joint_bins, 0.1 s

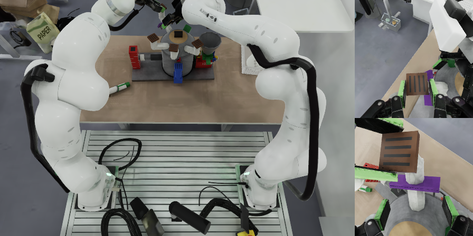R joints 9 33 30 -74 5 130 -11, 679 47 241, 22 50 -84, 67 -70 -25, 82. L joints -46 18 33 -88 -51 132 64, 720 94 308, 41 -59 -70, -82 -58 1, 38. Camera -192 25 1009, 43 -2 -91, 0 -100 2

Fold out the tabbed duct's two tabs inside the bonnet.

130 131 127 129 127 130 128 255 128 128 128 128 128 128 128 0
